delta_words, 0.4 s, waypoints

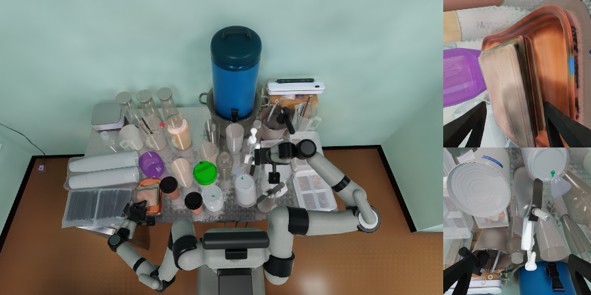R 184 941 469, -2 95 31, -100 -2 -1, 89. L -443 1301 369, 23 58 78, -16 82 -56, 55. Camera 1353, -2 87 49, 100 2 0

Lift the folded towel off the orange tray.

L right 2 down 15 away 18 ccw 1 open 1
